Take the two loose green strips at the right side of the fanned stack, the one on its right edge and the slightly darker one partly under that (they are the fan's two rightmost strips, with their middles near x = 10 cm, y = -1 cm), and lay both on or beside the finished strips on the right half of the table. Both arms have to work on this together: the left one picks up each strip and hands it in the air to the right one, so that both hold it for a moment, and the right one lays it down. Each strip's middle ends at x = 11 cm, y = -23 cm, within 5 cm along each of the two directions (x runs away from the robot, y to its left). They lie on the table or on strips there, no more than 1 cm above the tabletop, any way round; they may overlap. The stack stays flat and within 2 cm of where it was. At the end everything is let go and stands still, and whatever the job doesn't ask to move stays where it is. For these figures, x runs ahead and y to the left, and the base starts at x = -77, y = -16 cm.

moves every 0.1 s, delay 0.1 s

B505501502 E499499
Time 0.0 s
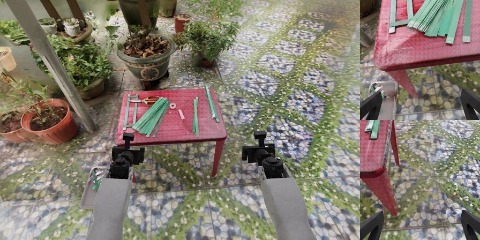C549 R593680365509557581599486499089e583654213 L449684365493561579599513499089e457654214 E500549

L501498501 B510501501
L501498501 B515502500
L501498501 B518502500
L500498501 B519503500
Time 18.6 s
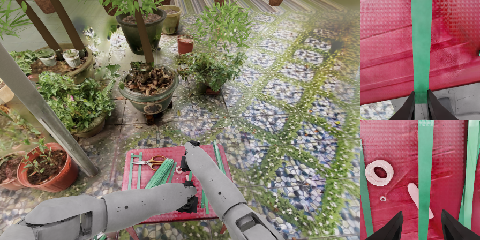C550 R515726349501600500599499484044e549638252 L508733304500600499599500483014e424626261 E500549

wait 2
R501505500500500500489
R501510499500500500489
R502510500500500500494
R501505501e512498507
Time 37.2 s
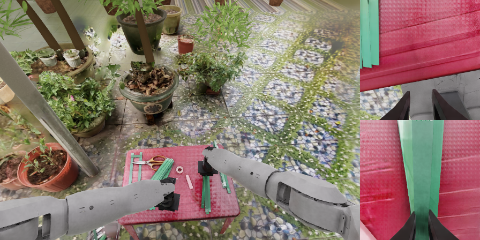C550 R538738350500600502600500493014e589623275 L488723304502600500599498486025e404617257 E500549

R507504500 L491499498
R505504500 L494499499
R502504499e498496504 L497499499
R500503499e498496504
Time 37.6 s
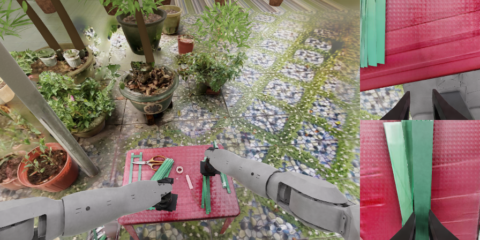C550 R541740350500600502600500494014e589623275 L486723303502600500599498486025e403616257 E500549

R500499502
R500498502
R498498501
R498498500
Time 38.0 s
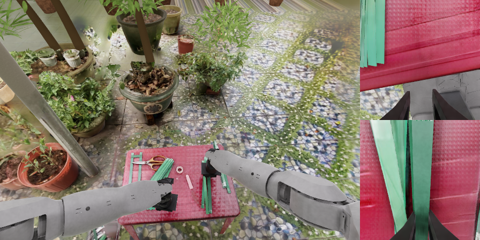C550 R542741349501600501600499494014e589623276 L486723303502600500599498486025e402616257 E500549

hold
hold
R502499501500500500514
R503499500500500500513
R502498500500499500511
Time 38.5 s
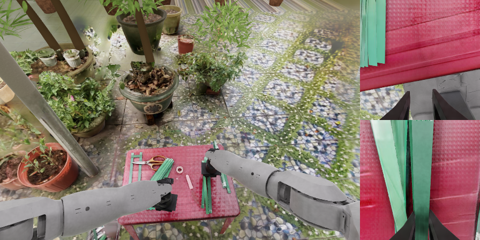C550 R542741350501600501600499494019e590623276 L486723303502600500599498486025e402616257 E500549

R502496500
R500486500
R501478500
R503469502
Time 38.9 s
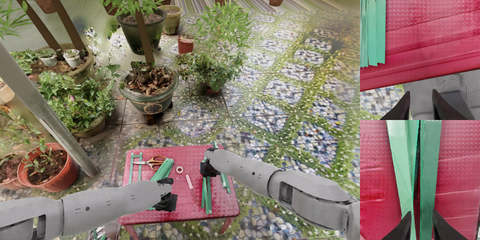C550 R540738349500600501600500495024e592622276 L486723303502600500599498486025e402616257 E500549

R505463503
R504476502
R504491501
R504500500
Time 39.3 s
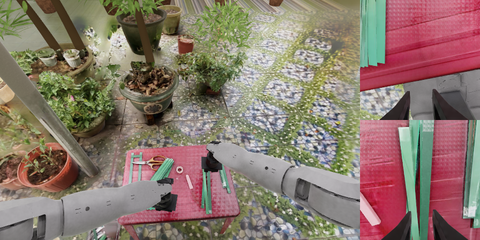C550 R541727351500600502600501495024e600618276 L486723303502600500599498486025e402616257 E500549

R501502497
R499502496
R500501497
hold
